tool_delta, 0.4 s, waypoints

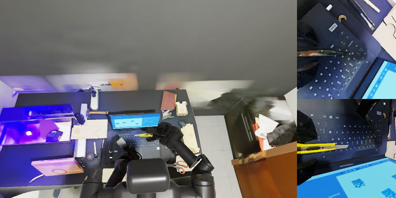R -15 1422 360, -57 81 10, 4 -9 99, 53. L -174 1424 247, -29 91 30, 72 0 70, 42. Camera 1467, 0 90 43, 100 0 0

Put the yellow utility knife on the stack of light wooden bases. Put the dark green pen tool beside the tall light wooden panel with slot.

R501500500500501499495 L500500500500500500495
